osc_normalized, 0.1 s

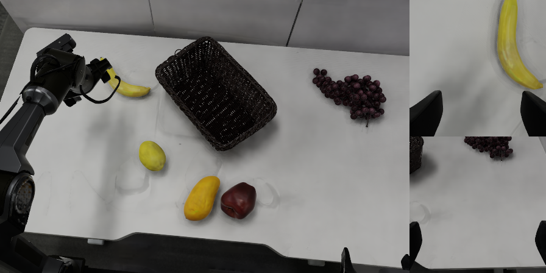R 100 -303 239, 84 1 -54, 3 -100 2, 100. L 415 314 150, 32 8 -94, 66 -73 16, 66. Camera 13 -12 937, 37 5 -93, 13 -99 0

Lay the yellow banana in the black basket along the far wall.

[0.000, 0.000, 0.000, 0.000, 0.000, 0.000, -1.00, 0.107, -0.019, -0.085, -0.027, 0.043, 0.071, -0.31]
